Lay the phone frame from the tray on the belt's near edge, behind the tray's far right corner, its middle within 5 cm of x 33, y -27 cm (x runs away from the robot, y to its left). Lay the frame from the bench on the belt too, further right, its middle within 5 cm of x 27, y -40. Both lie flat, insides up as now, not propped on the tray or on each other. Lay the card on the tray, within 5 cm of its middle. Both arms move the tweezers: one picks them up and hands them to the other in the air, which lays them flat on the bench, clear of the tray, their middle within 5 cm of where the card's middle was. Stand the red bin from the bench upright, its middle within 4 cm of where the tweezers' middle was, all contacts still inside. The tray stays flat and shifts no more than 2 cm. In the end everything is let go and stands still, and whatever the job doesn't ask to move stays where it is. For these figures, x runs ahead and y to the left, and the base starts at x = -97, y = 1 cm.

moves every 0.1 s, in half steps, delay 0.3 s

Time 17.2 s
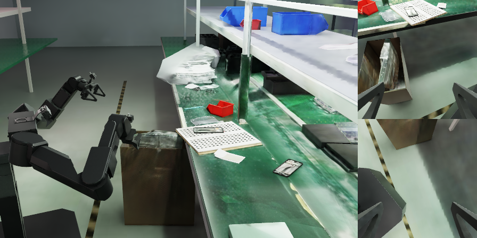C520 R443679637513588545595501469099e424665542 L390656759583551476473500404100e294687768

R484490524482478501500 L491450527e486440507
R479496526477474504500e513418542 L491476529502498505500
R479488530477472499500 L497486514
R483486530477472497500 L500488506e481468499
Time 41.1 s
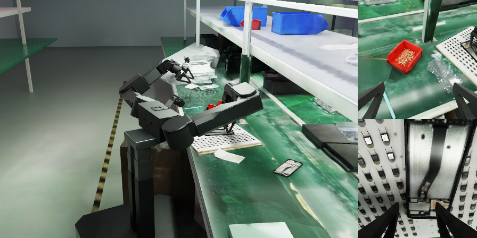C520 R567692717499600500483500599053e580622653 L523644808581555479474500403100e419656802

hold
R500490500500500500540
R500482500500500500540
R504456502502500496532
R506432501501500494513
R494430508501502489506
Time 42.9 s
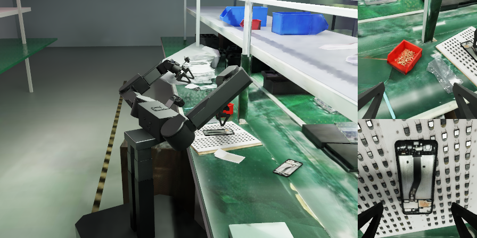C520 R558681720496600501489498599099e561599658 L523644808581555479474500403100e420656802

R498494499
R498494499
R498494499
R498494499
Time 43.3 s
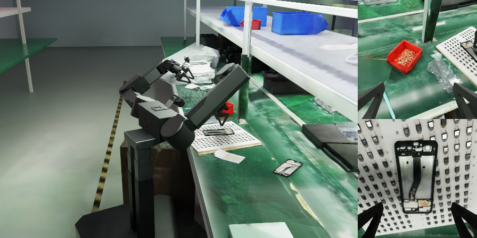C520 R557681720498600500489500599099e558596659 L523644808581555479474500403100e420656802

hold
hold
hold
hold
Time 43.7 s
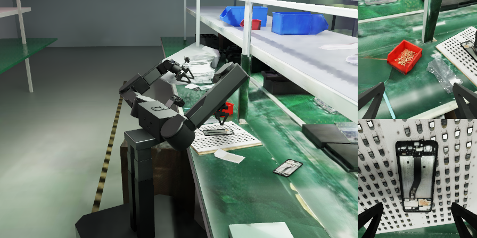C520 R557681720499600500488500599099e557595660 L523644808581555479474500403100e420656802

hold
R498512499
R498526499
R496540495
R494550495
R492554494
R492554494496500507500e537540510
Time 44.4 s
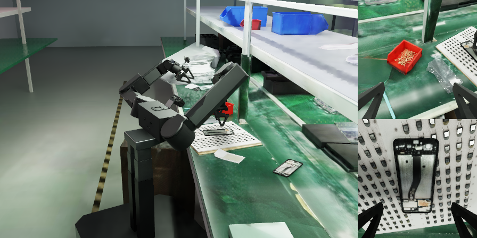C520 R557683721502600501488499599099e557596660 L523644808581555479474500403100e420656802

R493546496e537540506
R490540497500500509500
R496526495
R498520495
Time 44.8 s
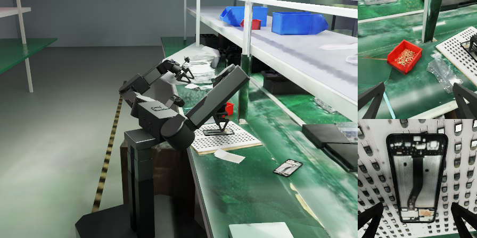C520 R557691720503600500488500599099e559599663 L523644808581555479474500403100e420656802

R497518496
R497518496e529528497
R498514495498502504460e527524496
R494510499500502509460
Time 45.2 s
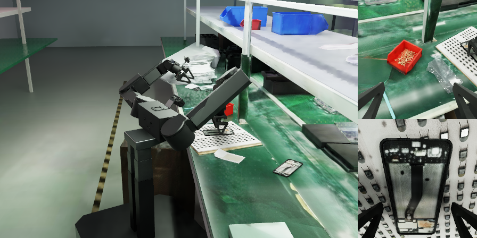C520 R556694721502600501487500599099e562602664 L523644808581555479474500403100e420656802

R500502500500502504468
R500504500500502504481
R500506500502502505481
R500504500500502504481
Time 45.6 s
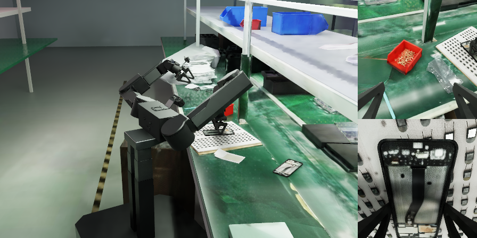C520 R556696720503600500487501599074e564604663 L523644808581555479474500403100e420656802

R501484498
R503466499
R511464497
R521466499506500497490
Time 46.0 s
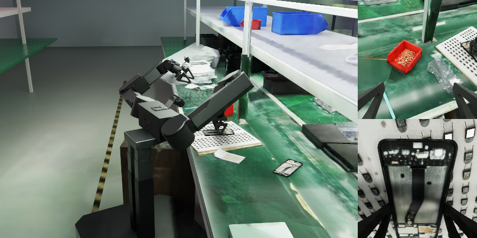C520 R556696720501600500487500599074e565605663 L523644808581555479474500403100e420656802

R526470498505502496490
R520474497
R518476500505500496490
R519476499505500496490
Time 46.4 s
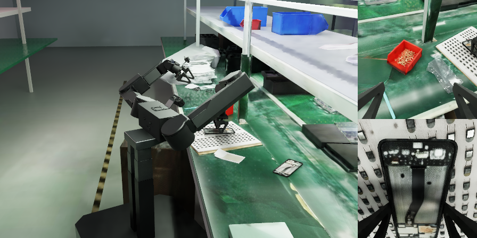C520 R557693718498600498487502599074e566605661 L523644808581555479474500403100e420656802

R519478499e489480486
R513482500e486478493
R513480500503502495490
R508484502
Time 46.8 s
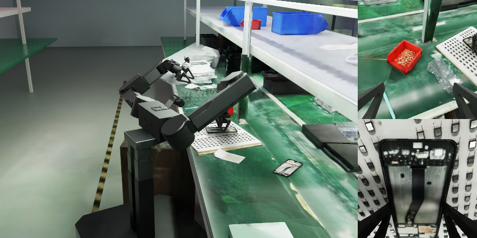C520 R559691717498600499487501599074e567605658 L523644808581555479474500403100e420656802

R508486502
R508486502
R508486502
R506488501
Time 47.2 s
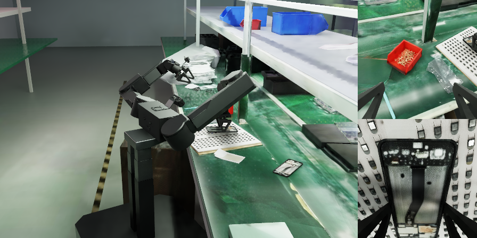C520 R560690717498600499487501599074e566604658 L523644808581555479474500403100e420656802

R504492500
R503496499
hold
hold
hold
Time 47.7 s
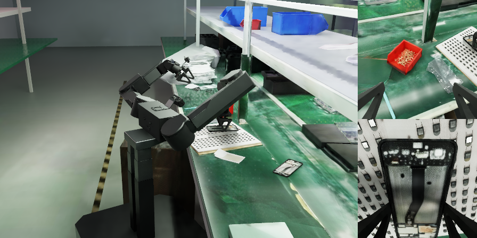C520 R561689717499600500488500599074e565603657 L523644808581555479474500403100e420656802

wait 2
R508498497500498500490
R515498492
R530500482501494503490
R547504475499488502490e540532462
R546514468500488509490e543536457
R546514463497488505490
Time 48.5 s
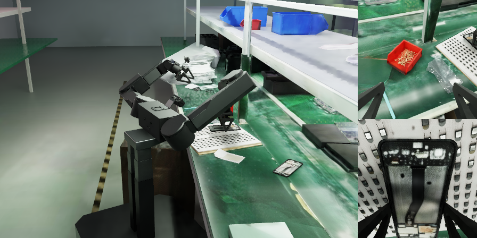C520 R565687715503600500486500599074e567603655 L523644808581555479474500403100e420656802

R542514463498488508490
R544518464498486508490
R547516461497486505490e498488474
R554512456495488502490e498488474
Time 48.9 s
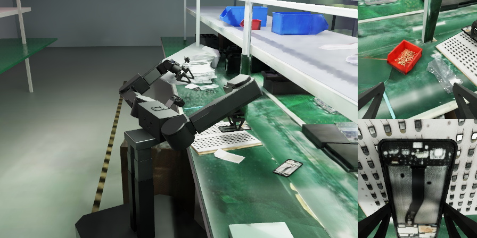C520 R578686710503600501477499597074e572607646 L523644808581555479474500403100e420656802

R562498458496490498490
R558500462499490502490
R565502462498492499490
R566498464500492500490e521524459
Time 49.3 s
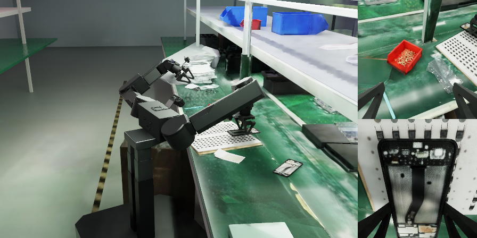C520 R590688702500600500465500594074e574607639 L523644808581555479474500403100e420656802

R568498465500492500490e526534455
R559510472505492507490
R560520468499490506490
R564514463498492504490
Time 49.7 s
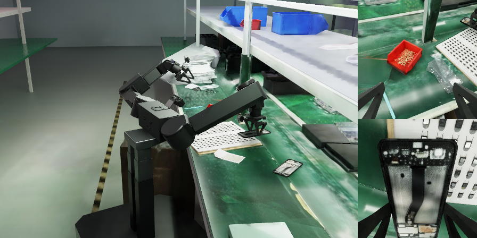C520 R602687695503600499458503591074e574607633 L523644808581555479474500403100e419656802

R569512464499494502490e526542468
R567514463498494504490e528550467
R559528470504492509490
R560524471501492503490
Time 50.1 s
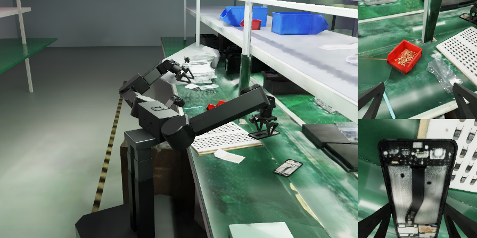C520 R616686687504600497448504585074e578612626 L523644808581555479474500403100e420656802

R539516482
R533526484501500503490
R529536483500494504490e519538494
R532540478498498504490e520542492
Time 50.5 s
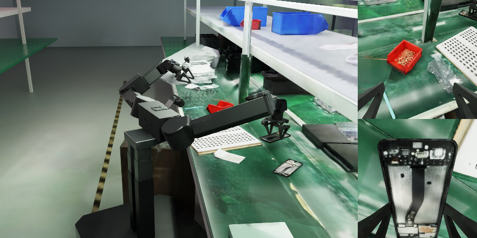C520 R626688683501600500443501582074e581618622 L523644808581555479474500403100e420656802

R517530489
R510518498
R507514504501496503490
R504524502
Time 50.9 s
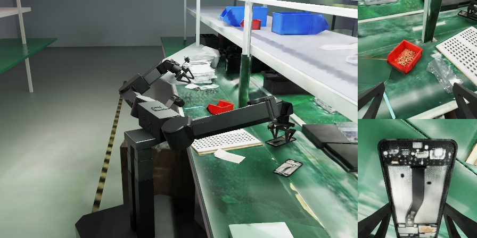C520 R632692679501600499441501580074e583623621 L523644808581555479474500403100e420656802

R499532502
R496534503
R496530503
R496528503
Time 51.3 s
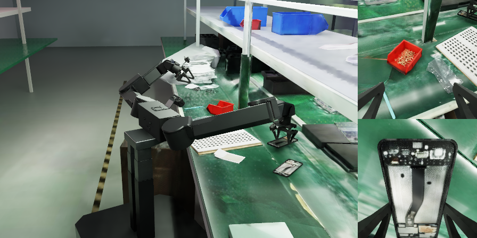C520 R633693679501600500440501580074e583624621 L523644808581555479474500403100e420656802

R495530502
R495528502
R495524502498500504522
R496520500498500504522
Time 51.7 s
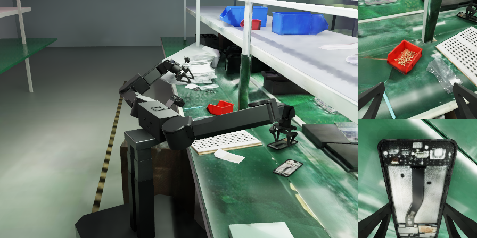C520 R634696679501600500440501580074e584625621 L523644808581555479474500403100e420656802

R495518502499500502518e506518497
R495518502e506518497
R489522503501500507500
R490522502499498506500
